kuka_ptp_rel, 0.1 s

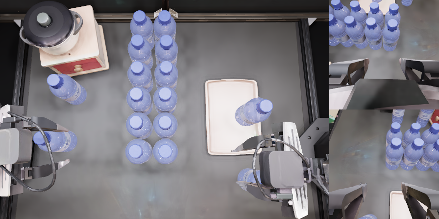R joints 8 -32 43 -6 36 7, -21 -146 212, -2 70 -72, 100 3 0, 56. L joints 1 -44 49 6 44 -8, 22 201 209, 7 -67 -74, -99 -10 0, 55. Camera 6 -6 688, 18 1 -98, -1 -100 -1

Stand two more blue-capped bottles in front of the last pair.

R: PTP_REL {A1 1.43, A2 -2.93, A3 1.57, A4 -0.76, A5 1.14, A6 1.00}
R: GRIP(56.0)
L: PTP_REL {A1 -0.06, A2 -2.92, A3 0.86, A4 0.43, A5 2.27, A6 -0.69}
L: GRIP(56.2)
